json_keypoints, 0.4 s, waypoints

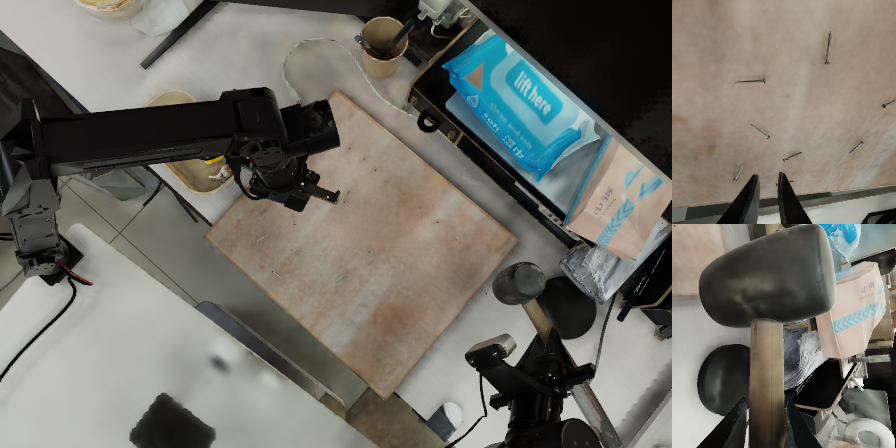R 365 -344 147, 83 24 -50, 55 -21 81, 20. L 297 57 87, -10 -23 -97, 25 -95 20, 13. Camera 180 -122 1022, 14 11 -98, 64 -77 0
{"right": {"points": [264.8, -373.3, 206.7, 353.6, -339.7, 130.6, 375.6, -348.2, 163.2]}, "left": {"points": [308.9, 85.0, 203.5, 301.1, 41.3, 90.8, 292.9, 72.6, 84.1]}}

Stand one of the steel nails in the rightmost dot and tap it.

{"right": {"points": [264.7, -373.4, 206.8, 359.1, -342.1, 138.9, 370.0, -346.3, 155.1]}, "left": {"points": [312.7, 42.3, 198.6, 319.7, 6.6, 83.1, 297.3, 30.6, 79.0]}}
